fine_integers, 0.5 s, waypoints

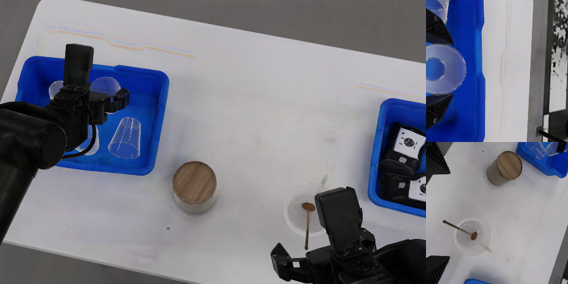R 349 -93 235, 44 23 -87, 47 -88 0, 104. L 604 362 69, 64 3 -77, 5 -100 1, 69. Camera 149 24 1138, 34 8 -94, 22 -98 0
34936,-9309,23523,-28337,-7017,-7571,10420,60351,36166,6931,-29438,-803,-10600,6866

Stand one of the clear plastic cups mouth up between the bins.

34937,-9319,23519,-28444,-7041,-7462,10420,59871,33480,15428,-29387,-808,-10744,6168
